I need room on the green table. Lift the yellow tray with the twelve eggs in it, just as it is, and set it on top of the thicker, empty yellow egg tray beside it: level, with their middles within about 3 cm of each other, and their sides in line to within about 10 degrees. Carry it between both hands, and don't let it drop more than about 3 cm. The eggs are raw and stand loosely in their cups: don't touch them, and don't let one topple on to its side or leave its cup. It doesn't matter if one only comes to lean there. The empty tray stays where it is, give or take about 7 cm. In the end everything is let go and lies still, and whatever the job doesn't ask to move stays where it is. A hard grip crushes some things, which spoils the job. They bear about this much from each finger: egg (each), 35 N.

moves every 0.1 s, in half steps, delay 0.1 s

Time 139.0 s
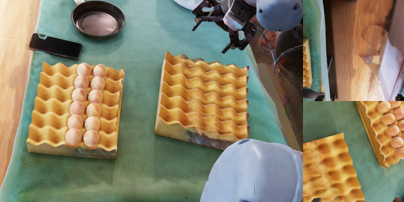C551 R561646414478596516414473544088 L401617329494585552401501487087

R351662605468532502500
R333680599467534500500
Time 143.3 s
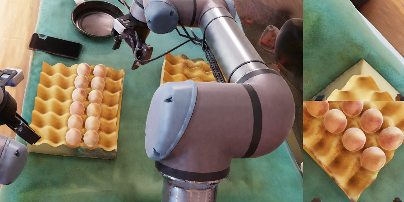C551 R514697437482598493433493574088 L457697367532593521428509568087

hold
hold
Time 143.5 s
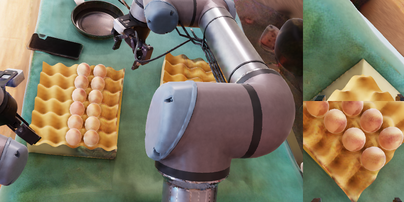C551 R514697437482598493433493574088 L457697367532593521428510568087

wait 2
R499504498 L498504501
R499508498 L498510501
R497518500 L498520501
R497526502 L498528504
R496534501 L498536504
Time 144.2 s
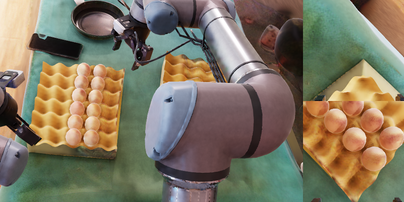C551 R514698437482598493433493574088 L457698367532593520428510569087

R496542501 L498540504
R496548498 L497542502
